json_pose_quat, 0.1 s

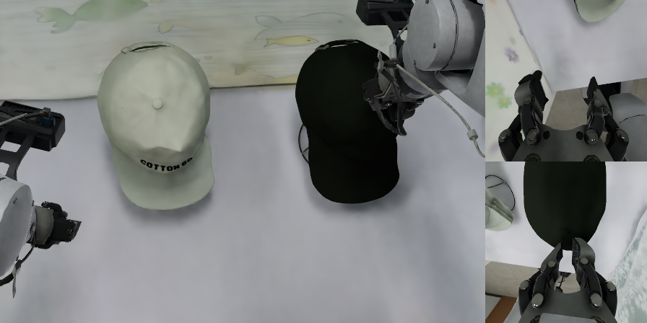R 548 -199 257, 17 12 -98, 8 -99 -11, 15. L 378 250 334, 25 5 -97, -25 -96 -11, 69. Camera 180 21 1023, 35 -2 -94, -5 -100 0
{"right": {"position": [0.548, -0.199, 0.257], "rotation": [0.059, -0.994, -0.035, -0.085], "gripper": 0.015}, "left": {"position": [0.378, 0.250, 0.334], "rotation": [0.040, -0.983, 0.132, -0.123], "gripper": 0.069}}

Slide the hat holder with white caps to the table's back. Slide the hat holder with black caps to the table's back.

{"right": {"position": [0.549, -0.199, 0.258], "rotation": [0.060, -0.994, -0.035, -0.086], "gripper": 0.040}, "left": {"rotation": [0.039, -0.983, 0.133, -0.123], "gripper": 0.070}}
